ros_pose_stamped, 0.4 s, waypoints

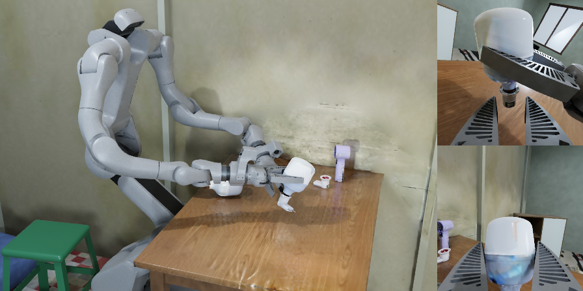R 667 -50 182, 91 41 -6, 41 -91 8, 104. L 610 -54 99, 53 -77 -35, -66 -64 41, 59. Camera 961 -1668 885, -32 88 -34, 94 34 0
right_pose: {position: {x: 0.6665, y: -0.0496, z: 0.1823}, orientation: {x: -0.705, y: -0.182, z: -0.676, w: 0.114}}
right_gripper: {position: 0.1040}
left_pose: {position: {x: 0.6097, y: -0.0539, z: 0.0987}, orientation: {x: 0.794, y: -0.211, z: 0.433, w: 0.370}}
left_gripper: {position: 0.0586}

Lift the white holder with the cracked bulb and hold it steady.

right_pose: {position: {x: 0.6666, y: -0.0498, z: 0.1823}, orientation: {x: -0.706, y: -0.182, z: -0.675, w: 0.115}}
right_gripper: {position: 0.0930}
left_pose: {position: {x: 0.6314, y: -0.0784, z: 0.0893}, orientation: {x: 0.793, y: -0.212, z: 0.437, w: 0.368}}
left_gripper: {position: 0.0603}
